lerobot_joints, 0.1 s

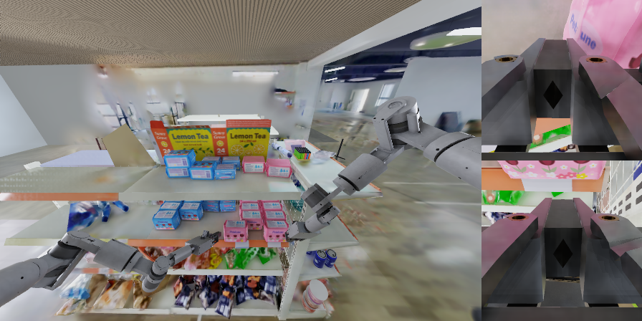R joints 13 71 -37 -108 59 50 124, 536 -230 139, 38 12 -92, 4 -99 -12, 0. L joints 47 60 7 -95 28 55 -126, 622 150 51, 73 -44 -53, -35 -90 26, 0. Torso joints 151. Base. Camera 96 -1 792, 90 2 -44, 1 -100 -1
{"right_j1.pos": 13.0, "right_j2.pos": 71.3, "right_j3.pos": -37.1, "right_j4.pos": -107.6, "right_j5.pos": 59.0, "right_j6.pos": 49.6, "right_j7.pos": 123.8, "right_grip.pos": 0, "left_j1.pos": 46.8, "left_j2.pos": 59.8, "left_j3.pos": 7.0, "left_j4.pos": -95.3, "left_j5.pos": 28.5, "left_j6.pos": 54.5, "left_j7.pos": -125.8, "left_grip.pos": 0, "t1.pos": 150.6, "forward.pos": 0.0, "left.pos": 0.0, "turn_left.pos": 0.0}

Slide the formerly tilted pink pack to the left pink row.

{"right_j1.pos": 13.1, "right_j2.pos": 71.5, "right_j3.pos": -37.2, "right_j4.pos": -107.6, "right_j5.pos": 59.0, "right_j6.pos": 49.5, "right_j7.pos": 123.9, "right_grip.pos": 0, "left_j1.pos": 45.8, "left_j2.pos": 59.8, "left_j3.pos": 6.8, "left_j4.pos": -93.7, "left_j5.pos": 27.7, "left_j6.pos": 52.8, "left_j7.pos": -126.0, "left_grip.pos": 0, "t1.pos": 150.6, "forward.pos": 0.0, "left.pos": 0.0, "turn_left.pos": 0.0}
